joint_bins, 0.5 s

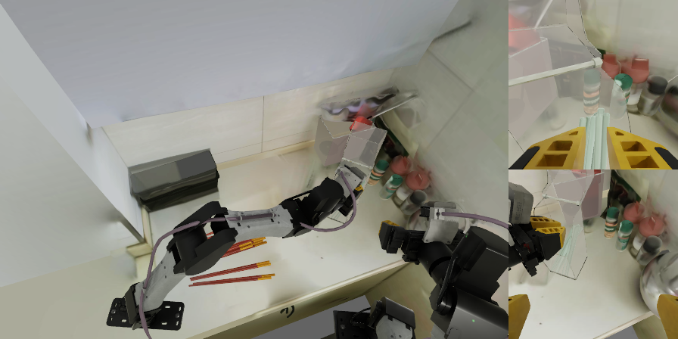R joints -24 29 58 -63 -19 -12, 175 -325 280, 84 0 -54, -1 -100 -1, 94. L joints -62 131 97 21 -13 -6, 345 -252 177, 65 -73 -21, -74 -67 3, 14. Camera -98 12 875, 56 3 -83, 6 -100 0

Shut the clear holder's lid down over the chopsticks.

128 128 128 128 128 128 255 128 128 128 128 128 128 35
